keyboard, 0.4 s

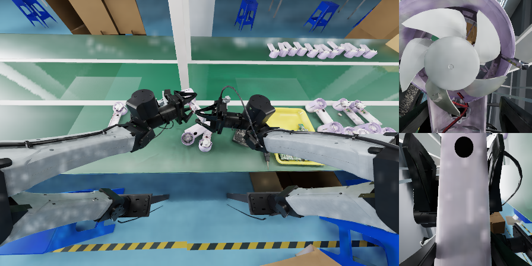R 5 331 236, -99 2 14, 0 99 -16, 40. L -18 338 309, 79 13 59, 2 -98 19, 62. Camera 545, 2 89 46, 100 -2 0

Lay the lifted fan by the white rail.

R> x4 L> f2 x17
